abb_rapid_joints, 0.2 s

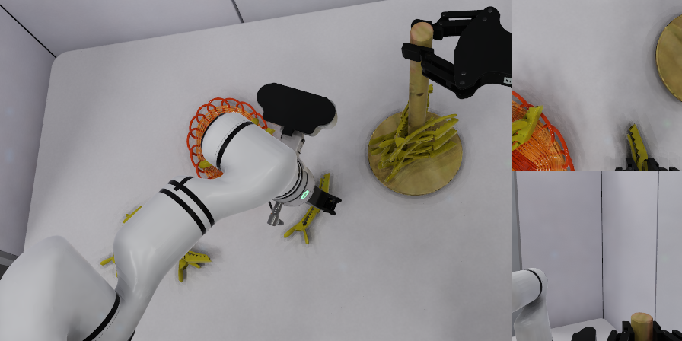R joints 35 112 -62 -52 -82 -79 88, 467 -46 322, 39 91 -9, 92 -40 0, 22. L joints -55 -113 120 46 133 65 -195, 396 95 16, 13 -10 -99, -45 -89 3, 16. Camera 144 -12 863, 33 22 -92, 2 -97 -22
T_ROB_R: MoveAbsJ [34.8,112.4,-62.5,-51.8,-81.6,-78.9,88.4], vmax, fine, tool0;
T_ROB_R: g_MoveTo 21.5;
T_ROB_L: MoveAbsJ [-55.3,-113.2,119.9,45.9,132.6,65.5,-195.2], vmax, fine, tool0;
T_ROB_L: g_MoveTo 16.5;

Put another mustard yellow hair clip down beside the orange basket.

T_ROB_R: g_MoveTo 0.0;
T_ROB_L: MoveAbsJ [-55.4,-113.4,119.9,45.6,132.7,65.2,-195.2], vmax, fine, tool0;
T_ROB_L: g_MoveTo 29.7;
